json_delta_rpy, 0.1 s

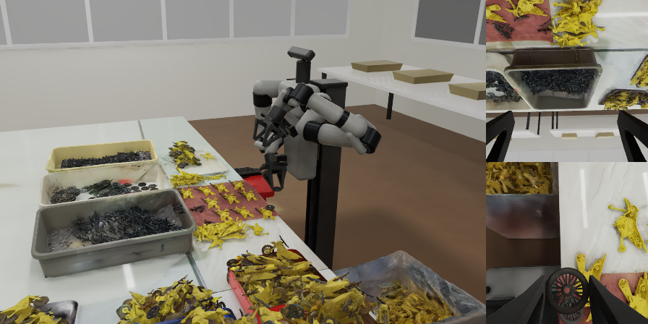R 181 203 122, 5 62 -78, 100 -4 3, 37. L 274 252 337, 56 2 -83, 0 100 2, 89. Camera 854 1709 825, -31 -89 -34, -94 33 0

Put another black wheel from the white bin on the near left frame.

{"right": {"position": {"x": -0.3, "y": 0.1, "z": -5.0}, "rotation": {"roll": -0.2, "pitch": 0.1, "yaw": -0.1}, "grip": 0.35}}
